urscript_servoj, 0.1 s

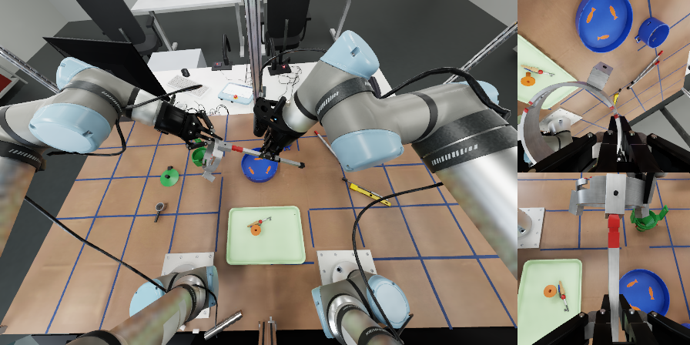R joints 103 -94 91 -96 -63 -75, 433 -16 402, 3 46 -89, 100 -2 2, 12. L joints -80 -87 -90 -102 46 -42, 483 129 424, 0 -71 -71, 82 -40 41, 6. Camera 182 -19 813, 41 4 -91, -2 -100 -5
servoj([1.7941, -1.6434, 1.5944, -1.6723, -1.0935, -1.3005]) # right
rq_move(219) # right
servoj([-1.4028, -1.5153, -1.5786, -1.7887, 0.7954, -0.7309]) # left
rq_move(237) # left

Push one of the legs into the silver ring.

servoj([1.8024, -1.6365, 1.5698, -1.6292, -1.1319, -1.2770]) # right
rq_move(255) # right
rq_move(255) # left
